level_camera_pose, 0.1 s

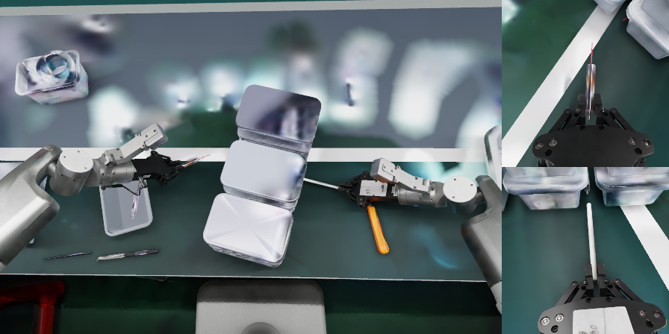R 207 821 254, -83 51 24, 28 0 96, 6. L -215 777 301, 62 72 33, 52 -6 -85, 10. Camera 849, -3 93 36, 100 4 0
R552705313417551524528500596006 L446694325562572533552494415010

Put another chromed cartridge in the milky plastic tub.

R552705313417551524527500596000 L442691322555573541564494424000
